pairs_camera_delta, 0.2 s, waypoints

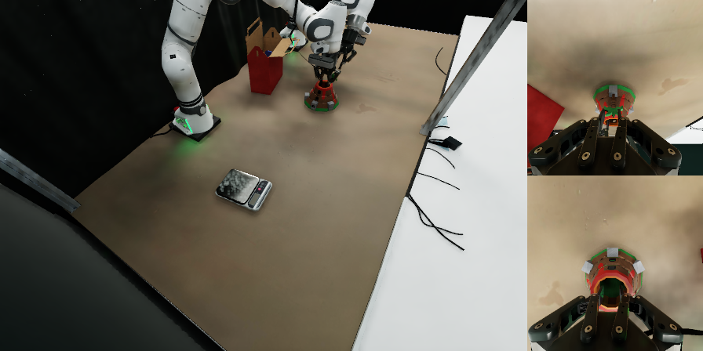R 318 -476 1169, 5 61 79, -79 -46 40, 37. L 396 -587 1196, -31 87 39, 79 46 -40, 31. Camera 771, -6 -60 -80

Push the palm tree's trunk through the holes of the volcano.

R: position x=+0 y=+0 z=+5 rotation rx=-0.1 ry=+0.5 rz=-0.3 grip=+40 | L: position x=+0 y=+0 z=+0 rotation rx=+0.0 ry=+0.1 rz=+0.0 grip=-1
